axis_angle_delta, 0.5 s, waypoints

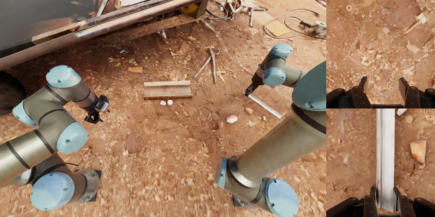R 542 -537 43, -9 -8 -99, -63 78 0, 31. L 324 319 143, 0 0 -100, -94 33 0, 56. Camera 70 4 759, 44 1 -90, 2 -100 0

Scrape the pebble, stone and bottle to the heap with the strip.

right position: 0.0 -0.4 -2.3; rotation: 0.69 -0.71 0.14 5.0; gripper: 0.0
left position: 0.0 0.0 0.0; rotation: 0.24 -0.96 -0.12 0.1; gripper: 5.6
